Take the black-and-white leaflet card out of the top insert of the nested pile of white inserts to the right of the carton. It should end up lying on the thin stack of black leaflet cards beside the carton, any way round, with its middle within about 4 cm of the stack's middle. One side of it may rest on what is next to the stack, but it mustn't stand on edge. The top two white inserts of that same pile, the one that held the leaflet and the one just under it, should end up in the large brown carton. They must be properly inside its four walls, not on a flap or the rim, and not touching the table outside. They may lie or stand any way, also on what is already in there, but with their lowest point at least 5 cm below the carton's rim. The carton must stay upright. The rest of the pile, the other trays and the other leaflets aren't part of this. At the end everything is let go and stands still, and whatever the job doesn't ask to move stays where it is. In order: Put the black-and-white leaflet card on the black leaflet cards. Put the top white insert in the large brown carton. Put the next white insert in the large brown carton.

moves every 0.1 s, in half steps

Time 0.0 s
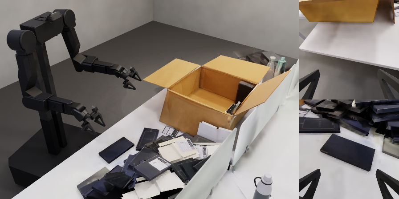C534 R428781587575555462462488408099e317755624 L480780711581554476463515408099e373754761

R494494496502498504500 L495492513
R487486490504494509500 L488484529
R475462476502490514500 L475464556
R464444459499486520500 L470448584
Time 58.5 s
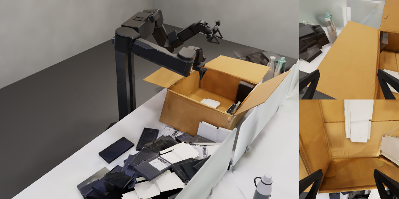C534 R572741672504600497576496435093e544671603 L628714755578553468461501408099e531733796

R482462482501498497509e493434488
R493474477494498496505
R491496484
R491506489
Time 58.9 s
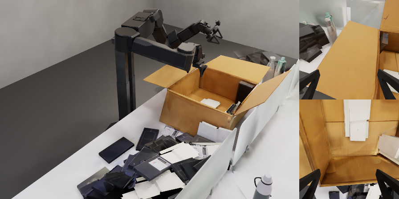C534 R571736670506600497576493436098e544663602 L628714755578553468461501408099e531733796

R491506489
R492506490
R494504490
R494504490
R494506490
R494506490
R494506490
R494504490
R494504490
R494504490
R494504492
R494504492
R493502492
R493502492
R493502494
R495502493
R495502493
R495504493
R495502493
R497502493
R497502493
R497502493
R496502495
R496502495
R497502497
R497502497
R498502496
R498502496
R498500496
R498500496
R498502496
hold
R498502496
R498502496
R498500496
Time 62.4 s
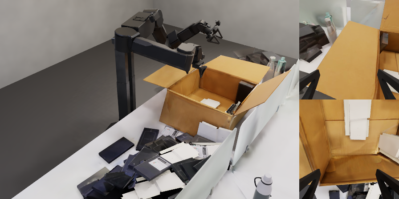C534 R571736669505600496576493436098e544663602 L628714755578553468461501408099e531733796

hold
hold
hold
hold
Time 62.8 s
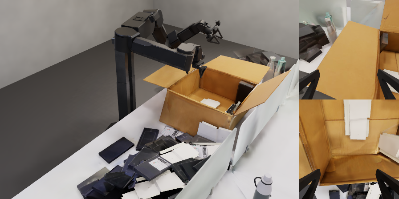C534 R571736669505600496576493436098e543663601 L628714755578553468461501408099e531733796

hold
hold
hold
hold
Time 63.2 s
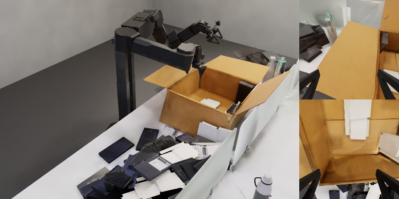C534 R570736669505600496576494436098e543663601 L628714755578553468461501408099e531733796

hold
hold
hold
hold
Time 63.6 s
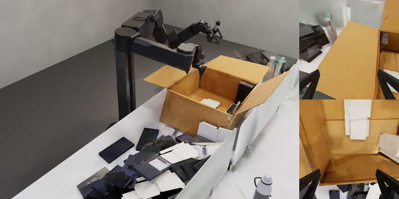C534 R570736669505600496576494436098e543663601 L628714755578553468461501408099e531733796

done
